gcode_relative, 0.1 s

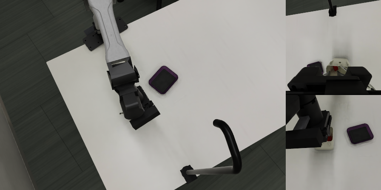R 362 -79 113, 35 17 -92, -8 -97 -21, 24. Camera 569 -225 1041, -23 18 -96, 59 81 1

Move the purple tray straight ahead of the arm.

G91 G1 X-9.2 Y8.4 Z15.4 A-1.0 B1.0 C0.4 S23.8
